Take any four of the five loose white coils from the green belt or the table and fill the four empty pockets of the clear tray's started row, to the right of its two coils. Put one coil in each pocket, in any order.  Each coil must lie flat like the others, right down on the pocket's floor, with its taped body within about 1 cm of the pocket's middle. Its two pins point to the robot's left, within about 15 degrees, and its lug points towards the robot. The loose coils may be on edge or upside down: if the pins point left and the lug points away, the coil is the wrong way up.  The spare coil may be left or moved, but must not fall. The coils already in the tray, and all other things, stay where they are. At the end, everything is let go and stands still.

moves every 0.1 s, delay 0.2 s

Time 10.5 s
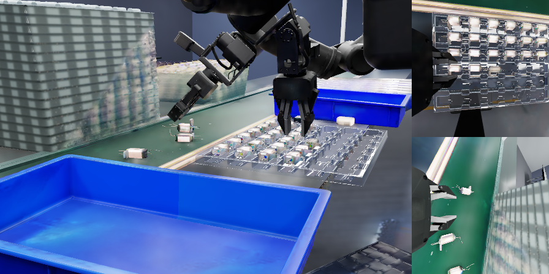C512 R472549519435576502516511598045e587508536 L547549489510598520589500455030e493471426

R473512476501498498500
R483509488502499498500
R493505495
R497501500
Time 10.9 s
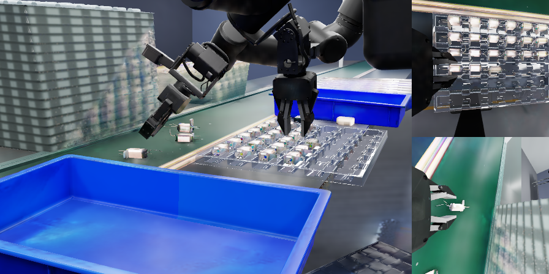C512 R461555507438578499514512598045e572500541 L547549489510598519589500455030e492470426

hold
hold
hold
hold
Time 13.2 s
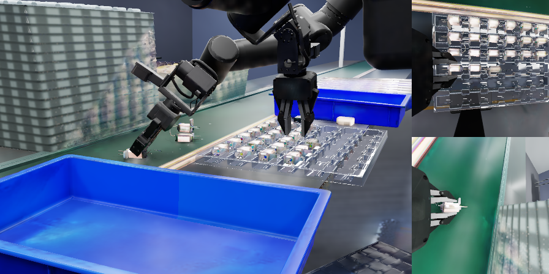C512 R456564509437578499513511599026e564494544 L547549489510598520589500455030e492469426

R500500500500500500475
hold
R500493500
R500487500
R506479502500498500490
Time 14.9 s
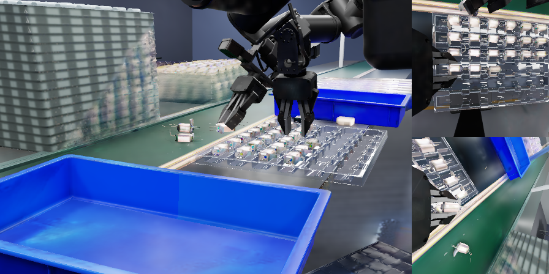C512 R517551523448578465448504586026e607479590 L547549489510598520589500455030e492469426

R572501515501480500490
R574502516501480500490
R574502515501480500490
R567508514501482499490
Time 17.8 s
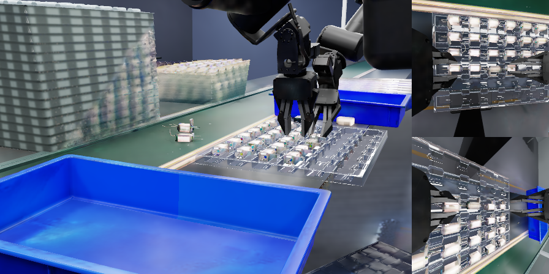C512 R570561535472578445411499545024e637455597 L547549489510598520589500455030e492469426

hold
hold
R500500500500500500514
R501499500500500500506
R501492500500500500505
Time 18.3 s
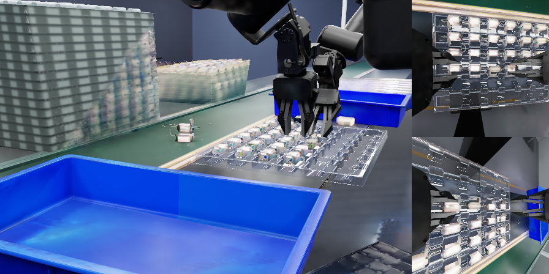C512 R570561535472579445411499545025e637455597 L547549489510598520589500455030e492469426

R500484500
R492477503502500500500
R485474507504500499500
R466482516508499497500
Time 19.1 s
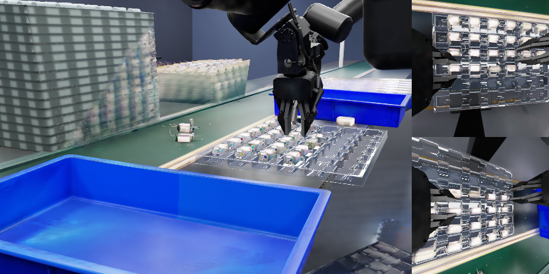C512 R555553545483590460410502543031e627458598 L547549489510598520589500455030e492469426

R423495534519498494500e428531489
R426497535519498494500e425520484
R428498533518499493500
R428497536520499492500
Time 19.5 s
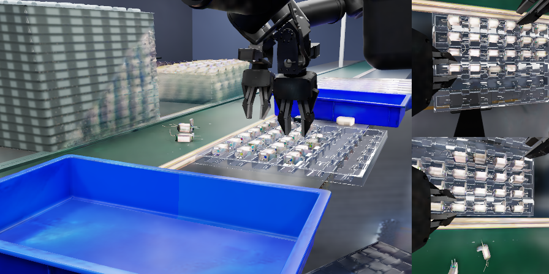C512 R522553562496599489409501541031e595468593 L547549489510598520589500454030e492469426

R427495538521499492500
R435494534519499493500
R443493531516499495500
R463494522511499496500
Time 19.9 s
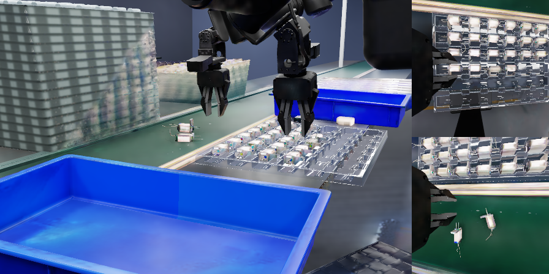C512 R495551575507599515408500540031e569467583 L547549489510598520589500454030e492469426

R478496515507500498500
R490499507504500499500
R497499502
hold
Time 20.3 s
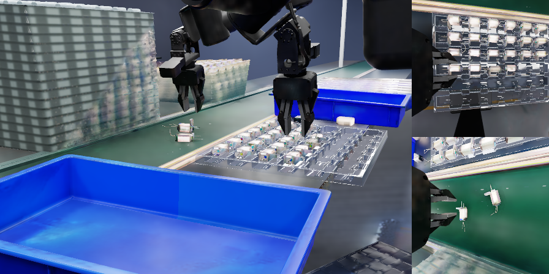C512 R487550580510597523408500540031e558465575 L547549489510598520589500454030e492469426

hold
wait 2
R500505502
R500509504
R501516503
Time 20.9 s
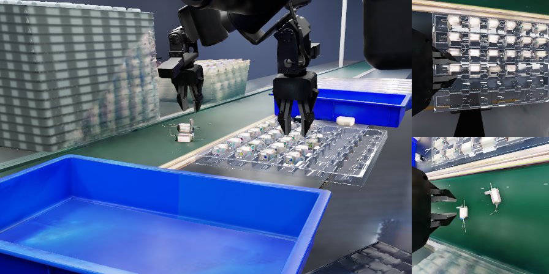C512 R487551581510597524408499539031e557466573 L547549489510598520589500454030e492469426

R501521501
R502520499
R502516499
R500511499
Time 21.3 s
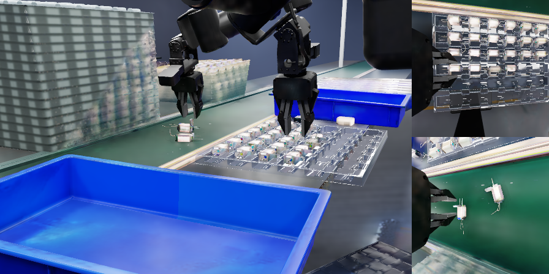C512 R487557582510596525408499539031e557468571 L547549489510598520589500454030e492469426

R500508498
R500504498
R500503498
R500502498
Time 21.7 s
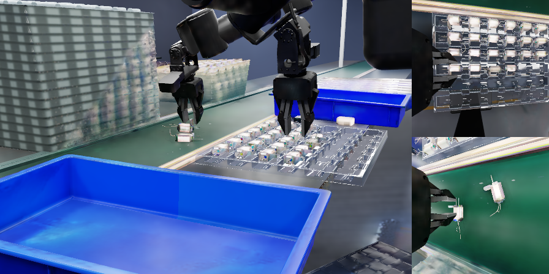C512 R487560582510596525408499539031e557469570 L547549489510598520589500454030e492469426

R500502498
R500501498
R500501498
R500501498
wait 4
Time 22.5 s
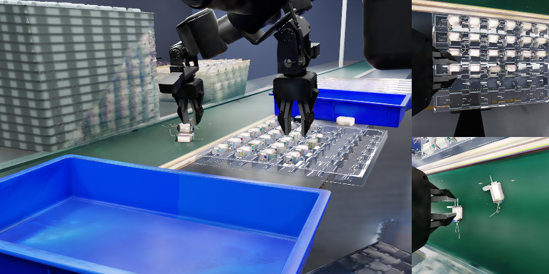C512 R487560581510597524408500539031e557470569 L547549489510598520589500454030e492469426

R500500500500499500470
R500500499500499500470
R501500500500500500481
hold
hold
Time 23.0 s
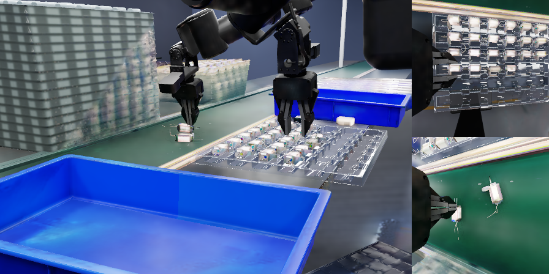C512 R487560581510597524408500539004e557470569 L547549489510598520589500454030e492469426

hold
hold
R500494500
R500487500
R501478501498502501497
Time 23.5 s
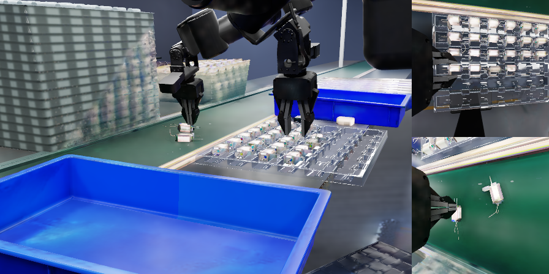C512 R488560581510597524408500539004e558469571 L547549489510598520589500454030e492469426

R503473501495504503497
R508473501488511507497
R513475499482516510497
R519487499479520514497
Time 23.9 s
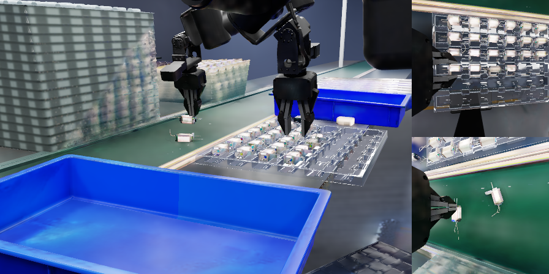C512 R491550581506599511413500549004e566467580 L547549489510598520589500454030e492469426

R523497497478522517497
R527505496478523519497
R527508496479524520497
R529515495481524522497
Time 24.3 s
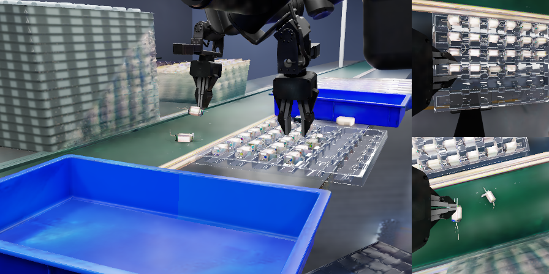C512 R499548579478596483433498574004e590474589 L547549489510598520589500454030e492469426

R530520495483523523497e584536486
R530523495486521520497e575530479
R528523494488519518497
R519518496493512512497
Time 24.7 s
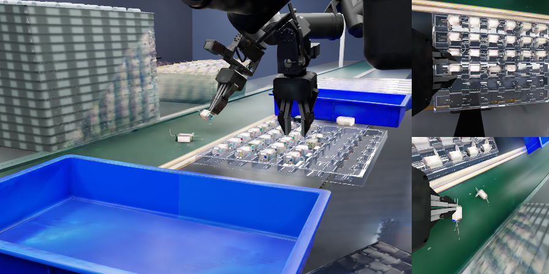C512 R507554578442578476460498592004e616484586 L547549489510598520589500454030e492469426

R515516498496507507497
R505511499498503504497
R503512499
R500507499
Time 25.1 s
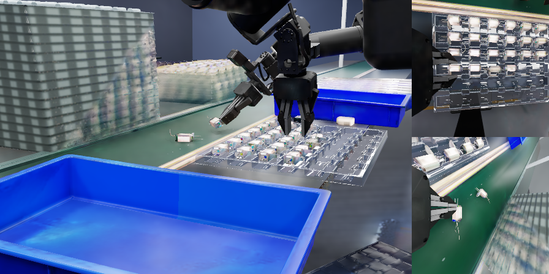C512 R512559577432570478468499595004e627489582 L547549489510598520589500454030e492469426

R499505499
R499502500
hold
hold
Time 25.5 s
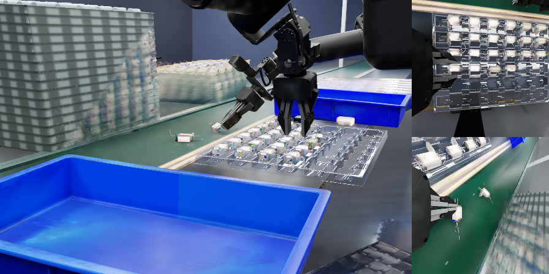C512 R512562577433570478469499595004e628490581 L547549489510598520589500454030e492469426

hold
hold
R499499499500500500527
R499499499500500500527
R499492500500500500521
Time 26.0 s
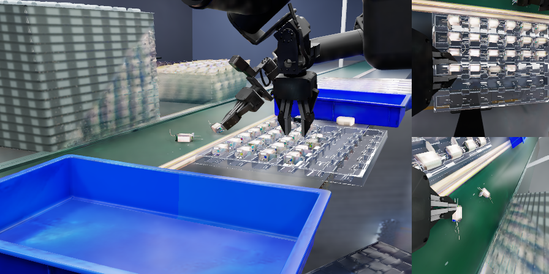C512 R512562577432570478468500595016e628489581 L547549489510598520589500454030e492469426

R500484500500500500506
R499477502501497499500
R500475502501493497500
R497481504503484495500
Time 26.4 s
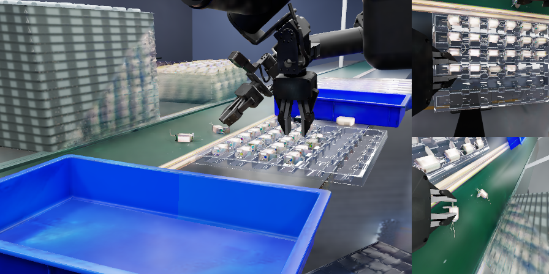C512 R512557576434571477467500594029e627487583 L547549489510598520589500454030e492469426

R495489505505476493500
R494496508507470492500
R493497509509466491500
R493499510511466492500
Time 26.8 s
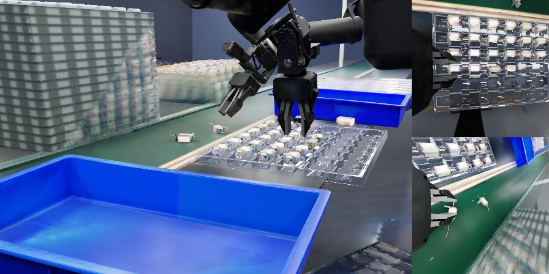C512 R511552577452578461437500578029e618482589 L547549489510598520589500454030e492469426

R491498508511466493500
R492499508511465494500
R491498509512466496500
R492499510513466498500
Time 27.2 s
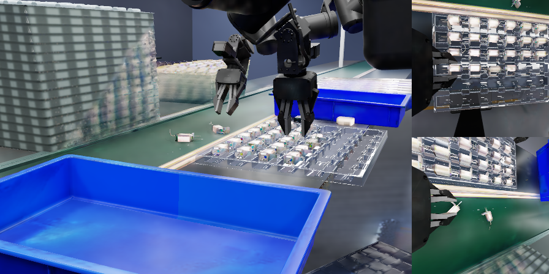C512 R510552580487590458404500529029e599478590 L547549489510598520589500454030e492469426

R492499509513465499500
R493504508511470500500
R493508507510474501500e470497488
R497510506507483501500
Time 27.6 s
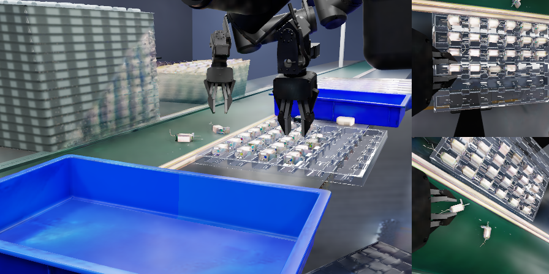C512 R507553583503596471401499486029e586476588 L547549489510598520589500454030e492469426

R497508502503490501500
R499504502502496500500
hold
hold
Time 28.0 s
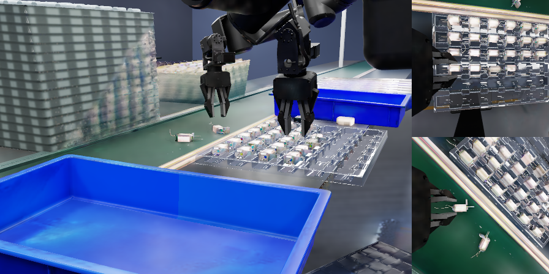C512 R507556584507597479405500469029e579475585 L547549489510598520589500454030e492469426

hold
hold
R501504496500500500515
R502508492500499500515
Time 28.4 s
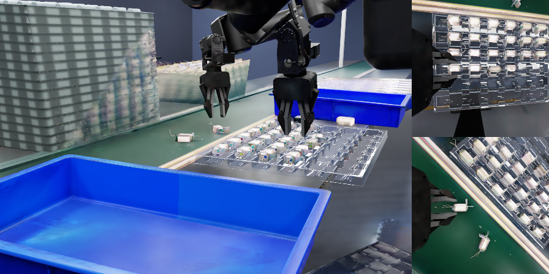C512 R507556584507597479405500469029e579475585 L547549489510598520589500454030e492469426

R503515489499499500510
R502519489
R502518493
R502515497
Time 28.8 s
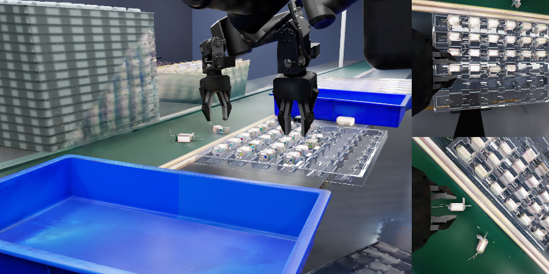C512 R507560581507597479405499468043e578476584 L547549489510598520589500454030e492469426

R502510499
R501507499
R501504499
R501502499
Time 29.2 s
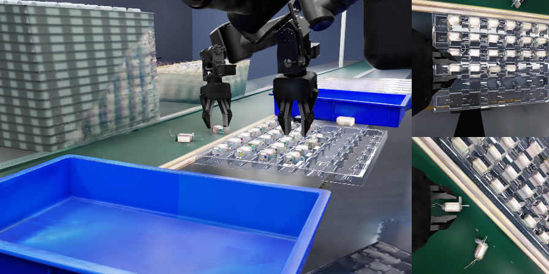C512 R507564581507597478405500468043e577478582 L547549489510598520589500454030e492469426

hold
hold
hold
R500501499500499500460
R500501499500499500460
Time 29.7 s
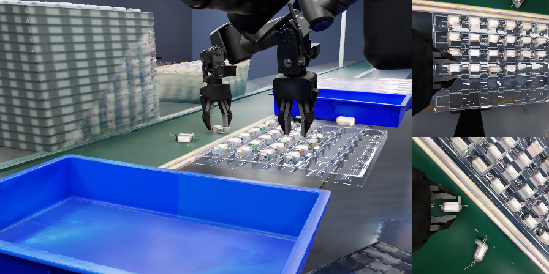C512 R507565580507597478405500468043e576478582 L547549489510598520589500454030e492469426

R500500499500500500469
R499500500500500500477
R500500500500500500477
R500500500500500500477
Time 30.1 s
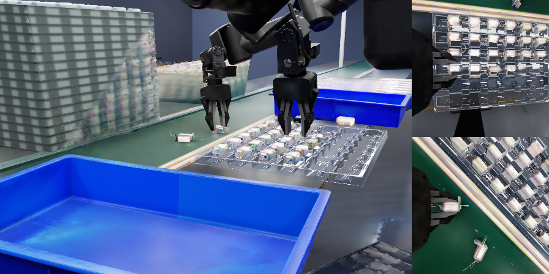C512 R507565580507597478405500467024e576478582 L547549489510598520589500454030e492469426

hold
hold
hold
hold
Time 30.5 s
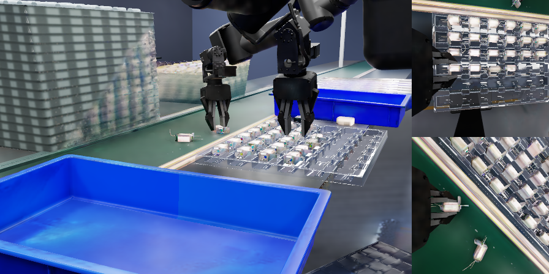C512 R507565580507597478405500467024e577478582 L547549489510598520589500454030e492469426

hold
R500494500
R500487500
R505479497500502501490
R510475495500504501490
R527476488500508500490
R539477482499511500490
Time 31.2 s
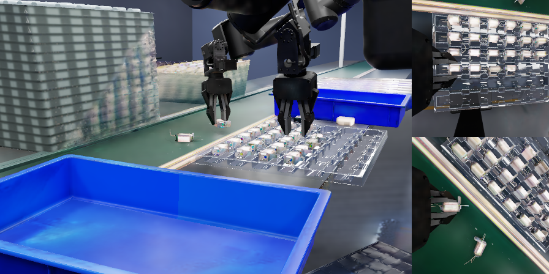C512 R510558580506598479404500471024e586477587 L547549489510598520589500454030e492469426

R553488477499514500490
R558496474500516500490
R562501471499516500490
R562500472499516500490
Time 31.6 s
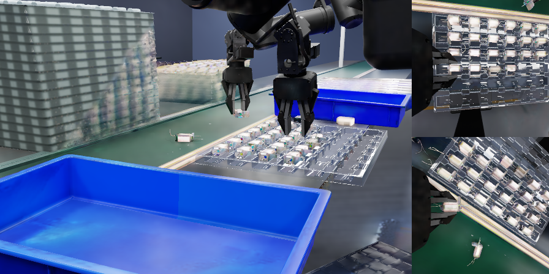C512 R531552571500598478400499496024e611473594 L547549489510598520589500454030e492469426

R562500473499517499490e553480502
R562500472499517499490e547476500
R563501472499517499490
R564500473499517498490
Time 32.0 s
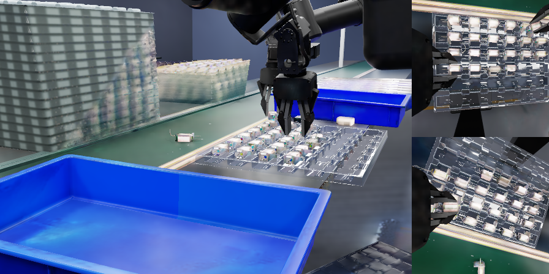C512 R551552563494597479402498519024e629465596 L547549489510598520589500454030e492469426

R557505475499514498490
R549510479500512499490
R535511485499509499490
R524509490499505498490
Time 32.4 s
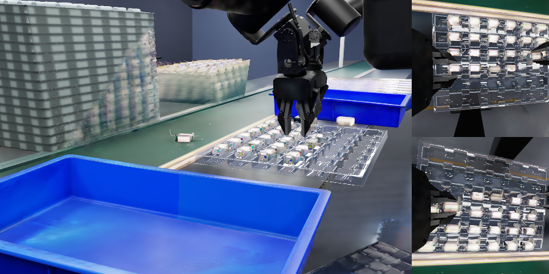C512 R574555553489597480409498542024e639454597 L547549489510598520589500454030e492469426

R510505496
R504501497
hold
hold
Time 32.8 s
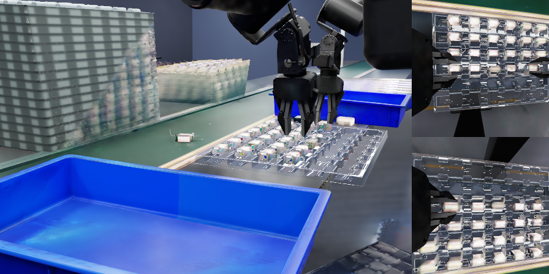C512 R578556552489597480411499545024e641452597 L547549489510598520589500454030e492469426

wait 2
R500502499
R500505499
R501506500
R501505500
R501505500
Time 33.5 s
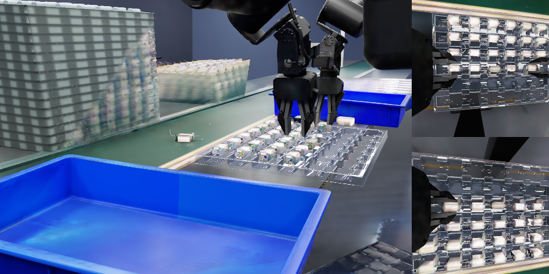C512 R578558551489597480411499545024e641453596 L547549489510598520589500454030e492469426

R501505499
R501505499
R500504499
R500505500
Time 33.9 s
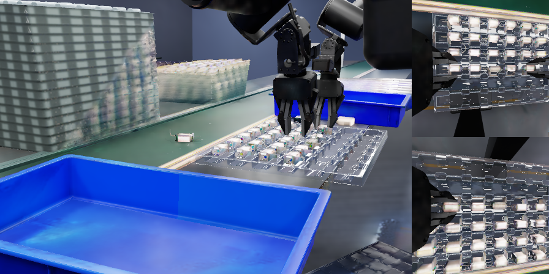C512 R578559551489597480411499545024e641454596 L547549489510598520589500454030e492469426

R500505500
R501505500
R501504499
R501504499
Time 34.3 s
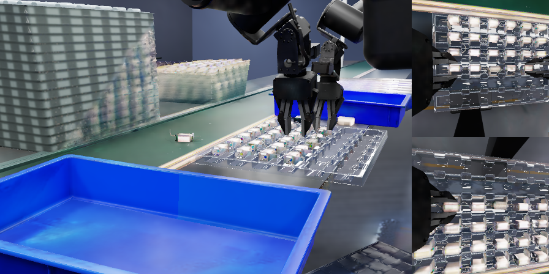C512 R578561551489597480411499545024e641455596 L547549489510598520589500454030e492469426

R500504499
R500503500
R500503500
R500500500
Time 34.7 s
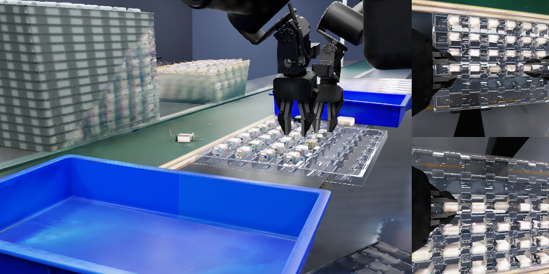C512 R578562551489597480411499545024e641456595 L547549489510598520589500454030e492469426

hold
R500499500
hold
hold
hold
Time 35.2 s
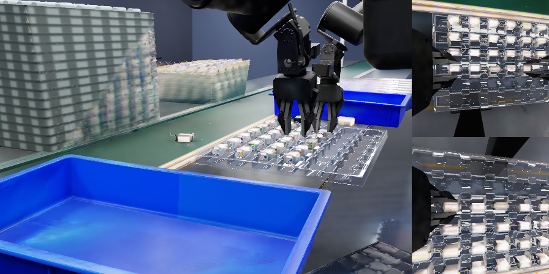C512 R578562551489597480411500545024e641456595 L547549489510598520589500454030e492469426

hold
R500499501500500500514
R501499500500500500506
R500492500
R500485500
R492478501501496500500
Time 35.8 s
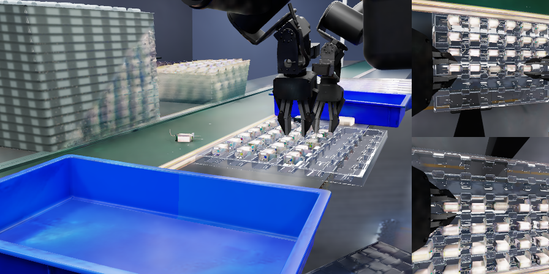C512 R579561551490597480411500545030e641455596 L547549489510598520589500454030e492469426

R485475501502492500500
R465482501504483500500
R451491500506475500500
R437497498507469500500
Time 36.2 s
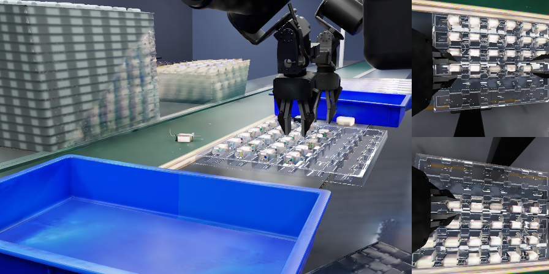C512 R573552552495598482405500532030e637458596 L547549489510598520589500454030e492469426

R431499500508466500500
R425500502509465502500
R425499503509464503500
R425499504509464504500
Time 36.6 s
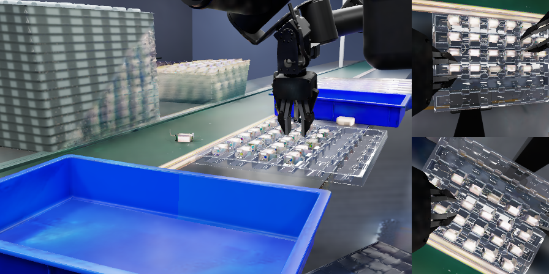C512 R544552551502600493403500476030e617476592 L547549489510598520589500454030e492469426

R425499504509464505500
R426499504508464506500
R427498504507465507500
R427498504507465508500e434487479
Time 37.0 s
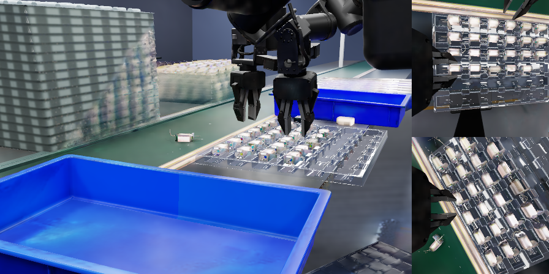C512 R515552551495600504429499429030e591479586 L547549489510598520589500454030e492469426

R427498503506464508500e433481473
R436502503504469506500
R444505505504474506500
R463508504503482504500
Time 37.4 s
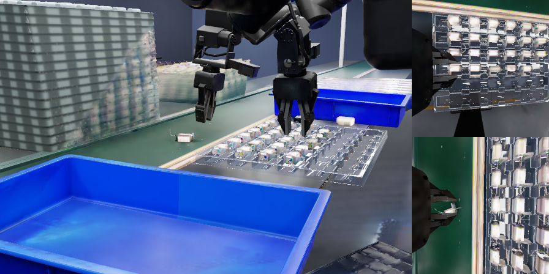C512 R487553551481598504472498404030e568473578 L547549489510598520589500454030e492469426

R479507503502490502500
R492505503501496501500
R498502501
hold
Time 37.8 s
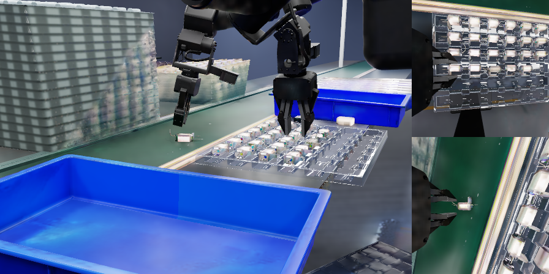C512 R479556552477597502485499401030e558469571 L547549489510598520589500454030e492469426

hold
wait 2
R504504500501499499514
R508508500501499499514
R510514499500499500510
